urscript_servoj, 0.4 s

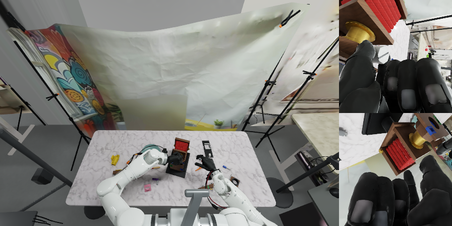R joints -105 -35 73 -122 -10 13 -12, 431 -152 244, 30 94 -19, -95 30 -1, 26, tips 18 -136 207, 31 -156 193, 12 -122 113, 25 -126 115, 25 -115 98. L joints 35 -47 -22 -98 128 -26 38, 473 -11 239, 65 -16 -75, -19 -98 4, 21, tips -11 150 189, 0 169 192, -9 130 109, -4 127 98, 8 126 85. Camera -88 66 1320, 69 -1 -73, -1 -100 1
servoj([-1.8274, -0.6077, 1.2757, -2.1356, -0.1830, 0.2238, -0.2019]) # right
rq_move(183) # right
set_thumb([0.018, -0.136, 0.207]) # right
set_index([0.031, -0.156, 0.193]) # right
set_middle([0.012, -0.122, 0.113]) # right
set_ring([0.025, -0.126, 0.115]) # right
set_little([0.025, -0.115, 0.098]) # right
servoj([0.6175, -0.8287, -0.3873, -1.7188, 2.2356, -0.4509, 0.6698]) # left
rq_move(197) # left
set_thumb([-0.011, 0.150, 0.189]) # left
set_index([0.000, 0.169, 0.192]) # left
set_middle([-0.009, 0.130, 0.109]) # left
set_ring([-0.004, 0.127, 0.098]) # left
set_little([0.008, 0.126, 0.085]) # left

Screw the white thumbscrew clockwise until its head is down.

rq_move(177) # right
set_thumb([0.019, -0.137, 0.207]) # right
set_index([0.031, -0.155, 0.192]) # right
servoj([0.4900, -0.9132, -0.3097, -1.4487, 2.3341, -0.2526, 1.1047]) # left
rq_move(255) # left
set_index([-0.001, 0.169, 0.192]) # left
